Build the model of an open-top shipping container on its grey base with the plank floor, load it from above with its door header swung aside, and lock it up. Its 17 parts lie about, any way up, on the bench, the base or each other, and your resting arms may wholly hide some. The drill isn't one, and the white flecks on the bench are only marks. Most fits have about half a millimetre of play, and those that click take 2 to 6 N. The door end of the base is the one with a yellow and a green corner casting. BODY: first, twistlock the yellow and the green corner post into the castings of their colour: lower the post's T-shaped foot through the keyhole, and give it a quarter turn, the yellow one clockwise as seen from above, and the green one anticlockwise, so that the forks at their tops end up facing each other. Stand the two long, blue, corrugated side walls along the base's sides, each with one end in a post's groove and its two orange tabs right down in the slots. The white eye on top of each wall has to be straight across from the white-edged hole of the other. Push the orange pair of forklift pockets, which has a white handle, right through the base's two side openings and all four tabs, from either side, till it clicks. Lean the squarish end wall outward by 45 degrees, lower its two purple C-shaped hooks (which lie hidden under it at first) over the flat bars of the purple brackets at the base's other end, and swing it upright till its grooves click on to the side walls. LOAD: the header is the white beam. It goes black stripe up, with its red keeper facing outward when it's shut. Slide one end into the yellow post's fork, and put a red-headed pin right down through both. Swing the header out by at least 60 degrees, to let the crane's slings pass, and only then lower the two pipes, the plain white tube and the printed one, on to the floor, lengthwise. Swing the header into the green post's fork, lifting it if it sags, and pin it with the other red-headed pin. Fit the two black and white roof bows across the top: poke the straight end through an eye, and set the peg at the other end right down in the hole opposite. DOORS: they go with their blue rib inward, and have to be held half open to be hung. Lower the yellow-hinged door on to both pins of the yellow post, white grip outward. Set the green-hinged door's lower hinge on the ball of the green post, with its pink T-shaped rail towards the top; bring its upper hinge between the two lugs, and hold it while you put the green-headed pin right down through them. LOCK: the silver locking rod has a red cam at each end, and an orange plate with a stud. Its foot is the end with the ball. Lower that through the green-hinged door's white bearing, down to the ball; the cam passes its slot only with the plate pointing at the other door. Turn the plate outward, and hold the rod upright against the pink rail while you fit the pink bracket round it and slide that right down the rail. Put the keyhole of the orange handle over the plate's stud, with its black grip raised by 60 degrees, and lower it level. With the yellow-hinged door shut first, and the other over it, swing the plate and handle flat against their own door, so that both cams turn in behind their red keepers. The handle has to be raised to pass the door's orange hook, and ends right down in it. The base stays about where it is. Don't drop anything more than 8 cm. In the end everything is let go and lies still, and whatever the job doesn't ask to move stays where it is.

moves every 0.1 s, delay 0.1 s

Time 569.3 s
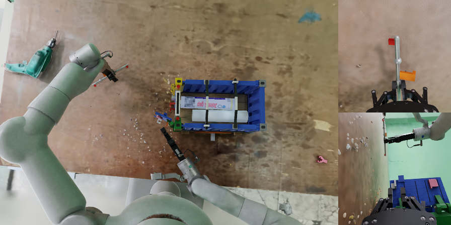C583 R496771265444500583500400500016e603747178 L444783324513599505446503584009e410688254

L501506500501500499491
L501507501
L500508500
L500506500
L502504500
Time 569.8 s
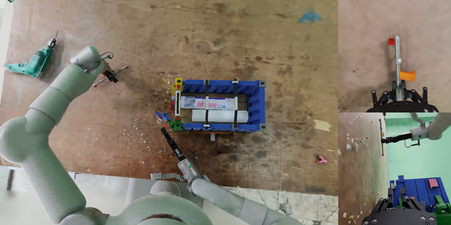C583 R496771265444500583500400500016e603747178 L444786325514599506446503584009e410689254

L502504500
L501504500
L501504500
L501503500
L501503499
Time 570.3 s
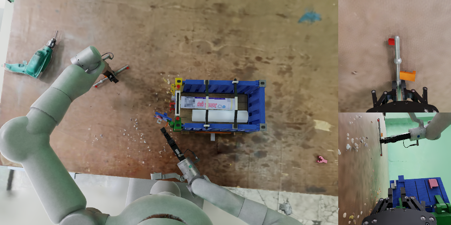C583 R496771265444500583500400500016e603747178 L444787325514599506446503584009e410690254

L501502500
L501501500
L501501500
L502501499
L502501499
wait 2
